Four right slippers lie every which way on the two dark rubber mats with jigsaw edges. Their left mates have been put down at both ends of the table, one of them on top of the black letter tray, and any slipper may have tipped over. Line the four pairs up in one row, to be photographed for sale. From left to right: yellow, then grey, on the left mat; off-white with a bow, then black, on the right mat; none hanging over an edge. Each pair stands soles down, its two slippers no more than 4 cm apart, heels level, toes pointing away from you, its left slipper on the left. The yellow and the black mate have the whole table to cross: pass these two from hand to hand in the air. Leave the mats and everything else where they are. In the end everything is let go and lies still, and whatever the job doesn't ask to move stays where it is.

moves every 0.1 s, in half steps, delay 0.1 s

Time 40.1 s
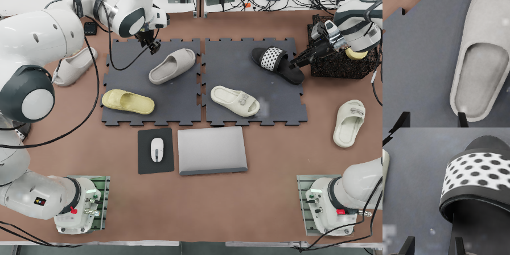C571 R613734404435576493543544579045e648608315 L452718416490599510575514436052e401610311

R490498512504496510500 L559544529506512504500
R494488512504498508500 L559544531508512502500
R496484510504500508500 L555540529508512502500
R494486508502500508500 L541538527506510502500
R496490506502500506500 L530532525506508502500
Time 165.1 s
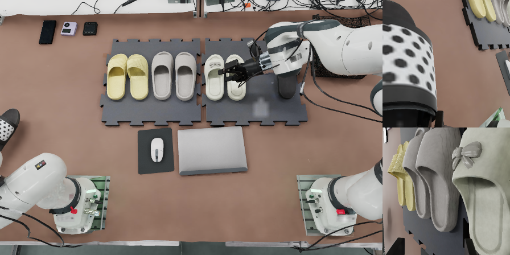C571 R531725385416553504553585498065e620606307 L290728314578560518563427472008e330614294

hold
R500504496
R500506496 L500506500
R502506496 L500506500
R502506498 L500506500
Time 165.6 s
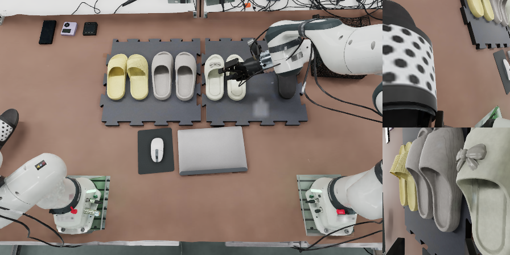C571 R531724386415553504553585498065e620605307 L290726313578560517563427473008e331614294

R502504500 L500506500
L500504500
L500504500
L500504500
L500504500
R500490500506498492500 L528502509490502502493
R500480500512496486500 L556498517482504504493
R498472500514496484500 L566494521478506508493
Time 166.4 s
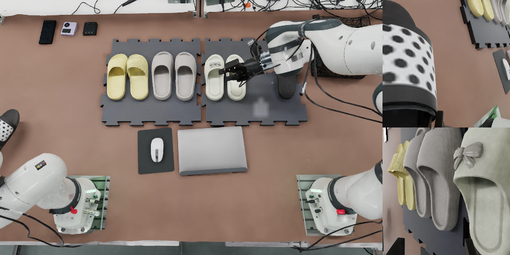C571 R532724385416555503555584499065e620605306 L291727313578560516562426474008e332613294

R494460496518494482500 L579488528476506514493
R494456490520494478500 L585478528476504516493
R496456486522492476500 L593474526478502518493
R498464484516494480500 L574474517484500516493
R500466482516494482500 L576476518486500518493
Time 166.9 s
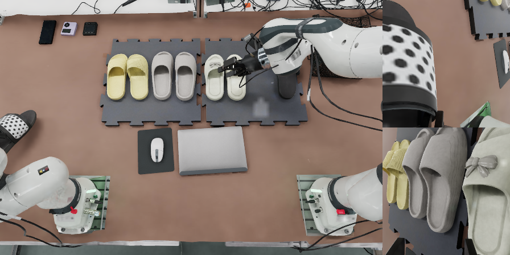C571 R531719386423564506564576512065e620602301 L306727319576565499564425485008e342607296

R504468482518494480500 L578478518484500520493
R504466482520494478500 L586478522482500522493
R502470484516496482500 L572480519488500518493
R500466480516496482500 L576480524488500520493
R502466480518494480500 L576480524488500520493
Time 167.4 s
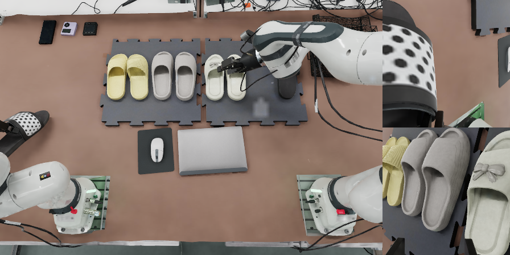C571 R531713384431572511572566523065e620598294 L320724322570570488570429493008e354599290

R502464478520494478500 L583480526486500524493
R500470480516496482500 L570482523492500520493
R500468478516496482500 L571480527492498522493
R502468478518494482500 L573478527492498522493
R502464478520494480500 L581478530491498526493
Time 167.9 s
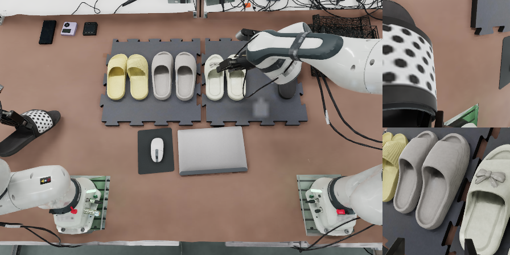C571 R531708382440578517578553533065e621596288 L334723326562575478577436500008e362594283

R502470480516494484500 L568480525496498522493
R502468476516494484500 L569480527496498522493
R504468476518494482500 L571480527496498524493
R504466478520494480500 L579480530495498526493
R504472478516496484500 L565482527498498522493
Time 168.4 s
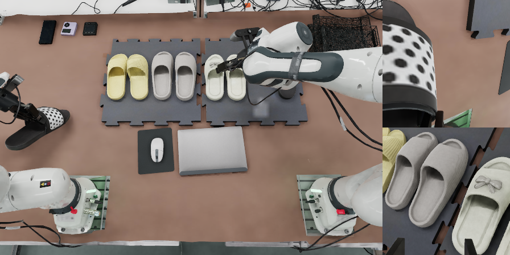C571 R530703379449583523582538543065e623593283 L348721331553579470584446505008e367591276

R502470476516496484500 L567480527500498522493
R506468478518494482500 L569480527500496524493
R504466476520494480500 L575478532499496526493
R504470478514496486500 L563480527502498522493
R502470476514496486500 L565480529504498522493
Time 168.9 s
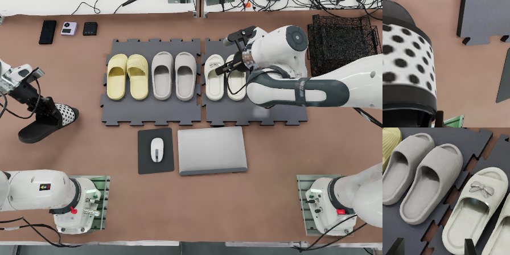C571 R530698376459586532584521550065e626592279 L362719336542583465590458507008e371590271

R504468478516494484500 L567480531504496524493
R504468476518492480500 L575480534503496526493
R506474476514494484500 L563480529506496522493
R507472474514494484500 L565480529506496522493
R507470472514494482500 L567480531508496522493
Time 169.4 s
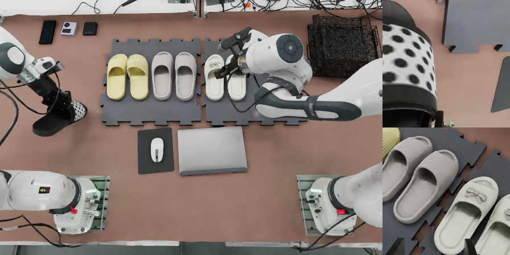C571 R529693373467585540583506556065e628591275 L377717340531587462595470509008e374589269

R507468470516494478500 L575478536508494524493
R506472476514496482500 L561480531508496520493
R506468478516496482500 L565478535510496518493
R506468480518496480500 L567476541512496518493
R506466480520496478500 L575474546512494520493
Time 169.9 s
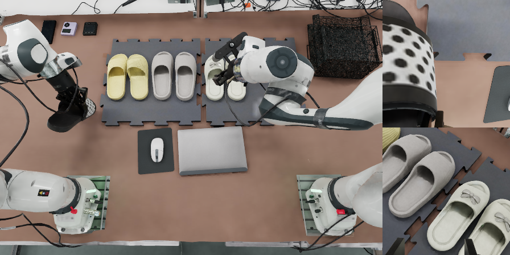C571 R529689367474584548580491560065e630590271 L390716344521590463598482510008e377589268

R504470484516498482500 L561474541510496518493
R500468484516496482500 L565476541512494518493
R500466484518496482500 L569478545512494518493
R498466482520494478500 L579480550514494518493
R498470486516496484500 L567482545512496514493
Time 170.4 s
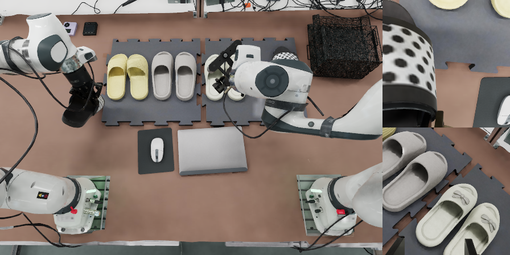C571 R529686363482581556575474561065e632589267 L403713348511594466599492512008e380589268

R496470482516496482500 L571486547512494514493
R496470480518496482500 L573488551512494514493
R496468476522496480500 L583490558514492514493
R494472480518496484500 L571494553512494512493
R494474476518496484500 L577494554512494510493
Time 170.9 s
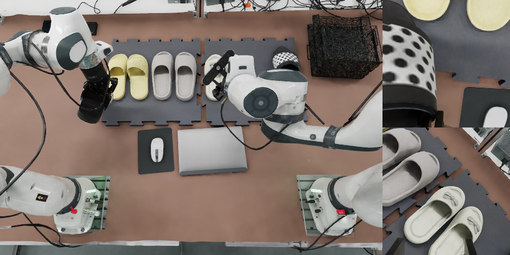C571 R529683358490576565568458560065e632589264 L417710352503596473599501515008e383589269

R495474474518494482500 L581492556512494510493
R493474470520494480500 L589490558514494510493
R493478472516496484500 L575490552512494508493
R491480472516496484500 L581490552514494506493
R491482470518494482500 L585490554516494506493
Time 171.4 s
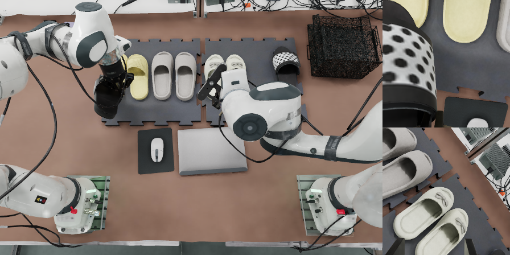C571 R528681353495569572559444557065e631589262 L430709358497598479598506517008e387590274

R491484468520492480500 L593490558518492506493
R491488472516494484500 L579492550514494504493
R491498472516494482500 L583492552514494502493
R493508472518494480500 L587490554516494500493
R491516468518494478500 L595488558518492500493
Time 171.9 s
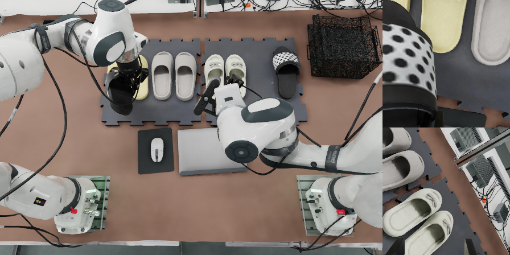C571 R528679348499559580549430552065e630589260 L444707363494599487597509521008e390591278

R489520472514496484500 L583490550514494500493
R486528476512494484500 L587490550514494498493
R486534482514494482500 L591490552516494498493
R486540484516494478500 L599488556518492496493
R486536486512496482500 L585490548514494496493
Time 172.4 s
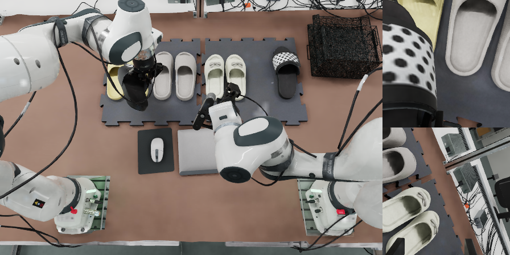C571 R528681344502549587538419544065e628590261 L457705368493600495596508525008e394593283

R486538492510496484500 L589490548514494494493
R486536500508496486500 L593488552516492492493
R488534506510496486500 L601486556518492490493
R488530504508496488500 L587488548514494492493
R488524500504498492500 L589488548512494490493
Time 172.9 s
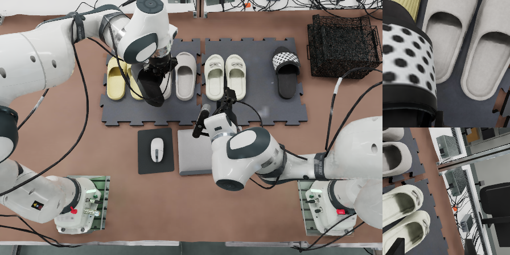C571 R527686343504541591528412538065e623591265 L472704374495600504596503529008e399596287

R490518496 L593488550514494488493
R490510494 L603486554516494486493
R490506494 L587488548512494488493
R490506496 L591488546512494488493
R490506496 L597488550512494486493
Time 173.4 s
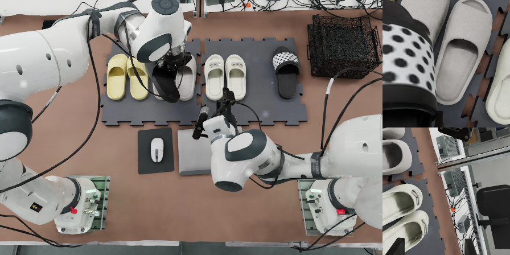C571 R527687343504539592526411537065e621591267 L486702379500599511595497531008e403599292

R490508500 L605484554514494482493
R492506504 L589488546512494484493
R496504504 L591486546510494484493
R498502504 L595486548510494482493
L605482552510494478493
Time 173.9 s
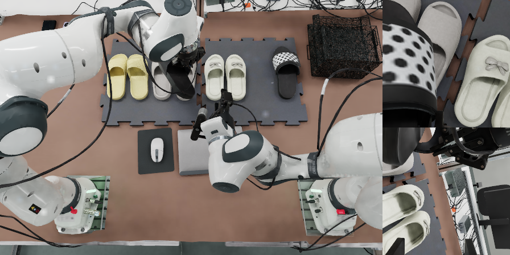C571 R526689343504540592526411537065e620592268 L500700384507598517594488533008e408603296

L589484546510496482493
R502496498 L593484544508496480493
R502496498 L593482542508496480493
R504498500 L593480542506496478493
R504498500 L587480540506496480493
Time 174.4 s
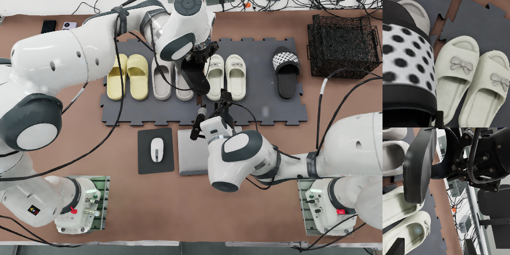C571 R526689343504540592526411537065e619592268 L514698388516596522591477534008e413607299

R504498500 L567484533504496484493
R504498500 L554482519502496486493
R504498500 L542478507502496488493
R504498500 L534476499502496488493
R504498500 L530474497502496488493
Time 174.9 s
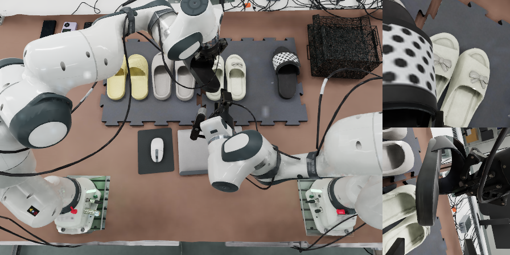C571 R526689343504540592526411537065e619592268 L522697389521595524590471534008e416610301

R504498500 L524474496502496490493
R504498500 L520474494502496490493
R502498500 L516474494502496492493
R502498500 L514472492502498492493
R502498500 L510472494502498492493
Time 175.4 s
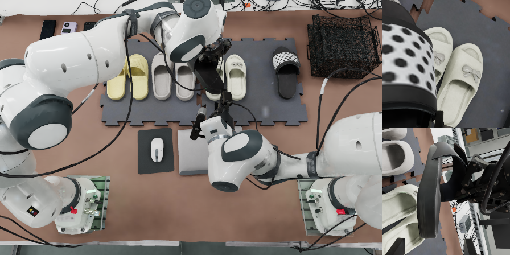C571 R526689343504540592526411537065e619592268 L526696387524594524589469534008e416610301

R502498500 L508474498502496492493
R502498500 L504476500502496492493
R502496500 L502478502502496494493
R502496500 L500480502502498494493
R502496500 L500480502502498494493
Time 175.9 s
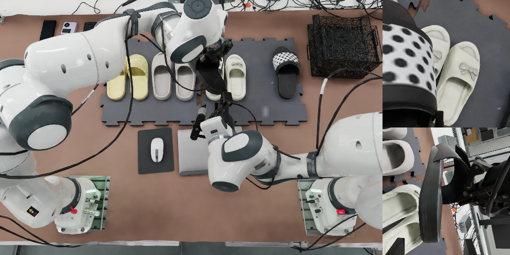C571 R526689343504540592526411537065e619592268 L527695386525594525588468534008e416610300

L498482500
L496488500
L494494500
L496500500
hold
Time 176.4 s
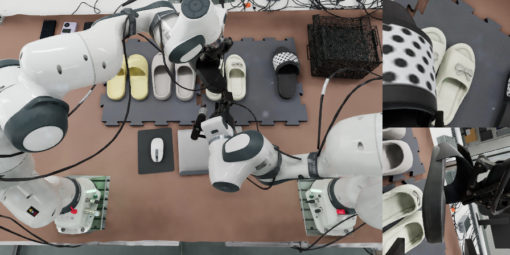C571 R526688343504539592526411537065e620592268 L527692386526593526588466534008e415609299

L502504500
L504502498
L506500498
L504500500
hold
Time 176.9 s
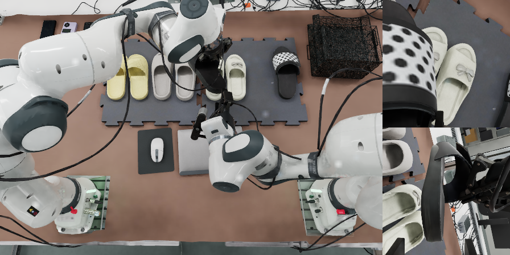C571 R526688343504539592526411537065e620592268 L527693386526593526587466535008e415608299

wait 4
R496510500502498496500
R492518502504496492500
R494526520504496492500
R495534538502498494500
R495538552
R495540558
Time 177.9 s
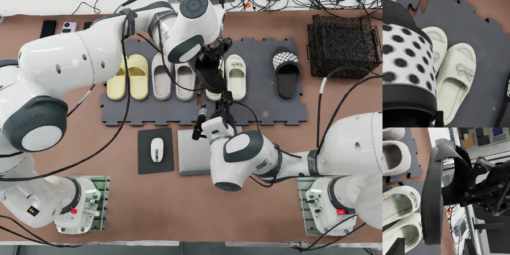C571 R527689346503536593522409535065e619592269 L527693386527593526587465535008e415608299

R491540552
R487534540
R481530532
R479528526
R479526526
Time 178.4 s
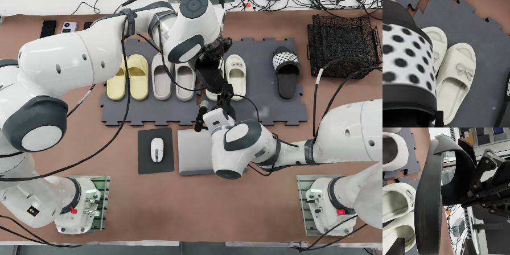C571 R528692353504536593520408535065e617593272 L527692386527593526587465534008e415608299

R481526526
R482526522
R482522514498504504488
R482520506498504504488
R482516502498502504489
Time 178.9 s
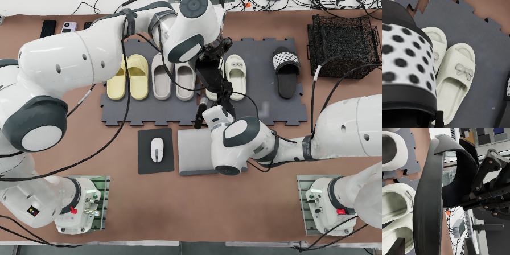C571 R528693356504536593520408535058e617593274 L527692386527593526587465534008e415608299

R482516498
R484516498
R484516498
R484516498
R484516498
R484516498
R484514500
R488512502
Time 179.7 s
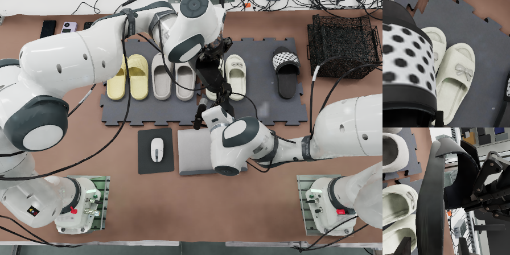C571 R527694355503537593521409536052e616593275 L527693387527593526587465534008e415609299

R492506502
hold
R502496502
R504494500
R504494500
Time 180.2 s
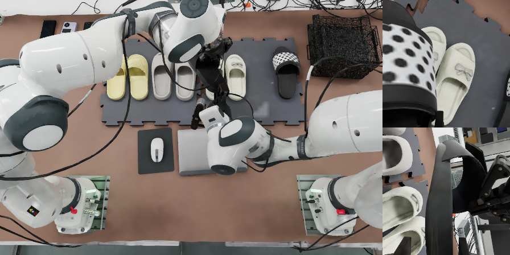C571 R525696356504538592522409536052e614594276 L527693387527593525587465534008e415609299

R504494498
R502496498
R502496500
R502496500
R502498500
R502498500
R502498500500500500460
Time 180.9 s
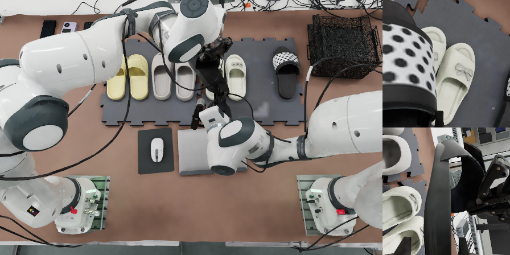C571 R525696356504537593522409536052e614594276 L527693387527593525587465534008e415609299

R504498500500500500460
R504498500500500500460
R502498500500500500466
R502500498500500500476
R502500498500500500476
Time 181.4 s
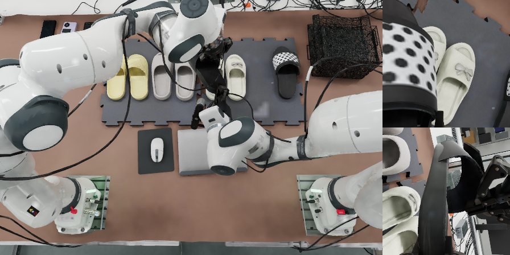C571 R526695356504537593522409535024e614594276 L527693387527593525587465534008e415609299

R502500498500500500476
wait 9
L500500500500498500523
L500500500500498500523
L500500500500498500523
R500496500 L498500500500498500511
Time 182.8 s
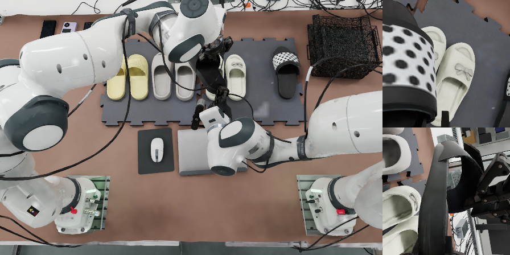C571 R526696355504537593521409536024e614594276 L527693387527593525587465534025e415609299

R498492504
R498490504
R498490504
R498492504
R498496504
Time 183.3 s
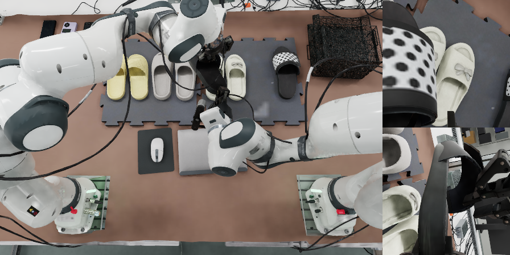C571 R526696355504537593522409535024e614594276 L527692387527593526587465534030e415609299

hold
R498502502
R498502502 L496486494
R498502502 L492472490
R498502502 L484450484
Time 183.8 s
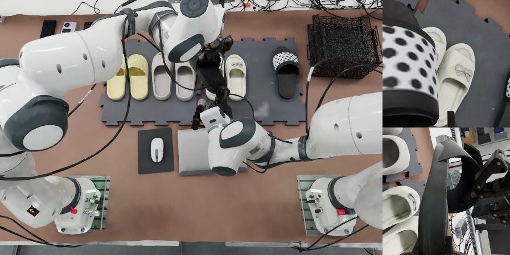C571 R526695355504537593522409535024e615594276 L527692387527593526587465535030e415608299

R498504502 L478430478
R498504502 L475420473498500500540
R498504502 L473416469498502500540
R526506515494502496490 L478442476500504500540
R551508529492506492490 L484470484500504500540
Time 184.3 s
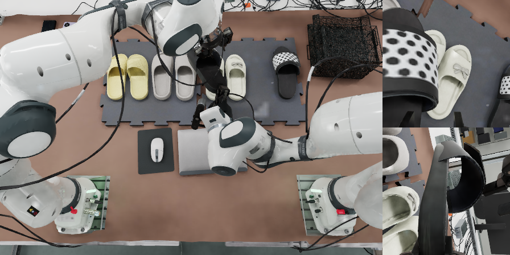C571 R526695356504537593522409535024e615594276 L524680384526593526586465537050e412604295

R565508535490506488490 L490496488500504500532
R583502538490506486490 L494508492498506500519
R593498536490506484490 L496510494498504500507
R599494534490506484490 L498506496
R580492522492504486490
